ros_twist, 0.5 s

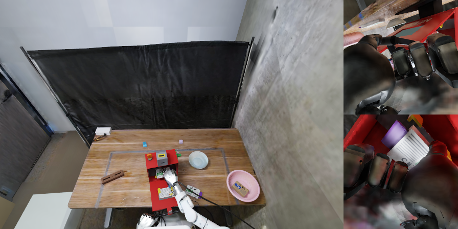R 489 3 143, 62 31 -72, -72 -14 -68, 64, tips -3 -121 247, -4 -201 248, 13 -140 144, 30 -147 140, 45 -146 122. L 223 47 73, 53 -66 -53, 72 3 69, 13, tips -36 147 235, -37 168 234, -17 145 148, 0 151 137, 18 158 128. Camera -85 -9 1340, 71 -4 -71, -5 -100 1

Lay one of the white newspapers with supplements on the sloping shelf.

right_twist: {linear: {x: 0.015, y: 0.004, z: -0.010}, angular: {x: 0.00, y: 0.00, z: 0.00}}
right_gripper: {position: 0.021}
right_thumb: {thumb_x: 0.000, thumb_y: 0.000, thumb_z: 0.000}
right_index: {index_x: 0.000, index_y: 0.000, index_z: 0.000}
right_middle: {middle_x: 0.000, middle_y: 0.000, middle_z: 0.000}
right_ring: {ring_x: 0.000, ring_y: 0.000, ring_z: 0.000}
right_little: {little_x: 0.000, little_y: 0.000, little_z: 0.000}
left_twist: {linear: {x: -0.001, y: -0.001, z: 0.000}, angular: {x: 0.00, y: 0.00, z: 0.00}}
left_gripper: {position: 0.000}
left_thumb: {thumb_x: 0.000, thumb_y: 0.000, thumb_z: 0.000}
left_index: {index_x: 0.000, index_y: 0.000, index_z: 0.000}
left_middle: {middle_x: 0.000, middle_y: 0.000, middle_z: 0.000}
left_ring: {ring_x: 0.000, ring_y: 0.000, ring_z: 0.000}
left_little: {little_x: 0.000, little_y: 0.000, little_z: 0.000}
